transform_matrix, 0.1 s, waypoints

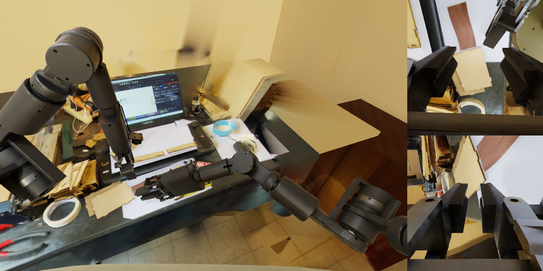R 459 192 46, 2 87 -49, -1 -49 -87, 13. L 480 212 151, 1 0 -100, -94 -35 -1, 49. Base. Camera 116 -1 598, 75 0 -66, 1 -100 1
right matrix: 1.000 -0.011 0.016 0.459 -0.019 -0.491 0.871 0.192 -0.002 -0.871 -0.491 0.046; gripper: 0.013
left matrix: 0.346 -0.938 0.007 0.480 -0.938 -0.346 -0.001 0.212 0.003 -0.006 -1.000 0.151; gripper: 0.049
base: 0.000 0.000 0.000

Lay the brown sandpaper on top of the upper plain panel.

right matrix: 1.000 -0.010 0.012 0.453 -0.016 -0.493 0.870 0.186 -0.003 -0.870 -0.493 0.050; gripper: 0.014
left matrix: 0.373 -0.928 0.007 0.485 -0.928 -0.373 -0.001 0.211 0.004 -0.006 -1.000 0.140; gripper: 0.050
